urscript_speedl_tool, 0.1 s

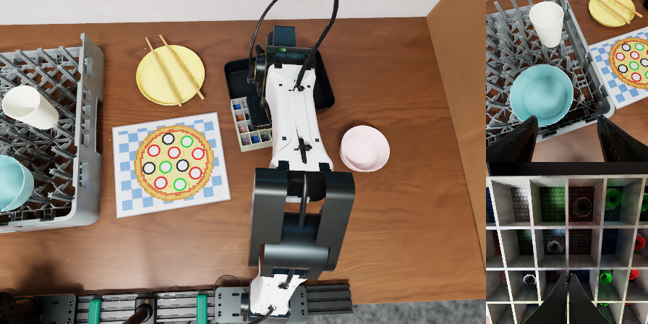R 67 608 268, -4 100 8, 98 2 21, 2. L -449 439 41, 15 71 68, 98 -1 -21, 49. Camera 699, 2 96 27, 100 -2 0

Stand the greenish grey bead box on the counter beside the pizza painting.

speedl(in_tool([-0.146, -0.049, -0.011, 0.01, -0.03, 0.06]), a=5) # right
rq_move(255) # right
speedl(in_tool([0.000, 0.000, 0.000, 0.00, 0.00, 0.00]), a=5) # left
rq_move(115) # left
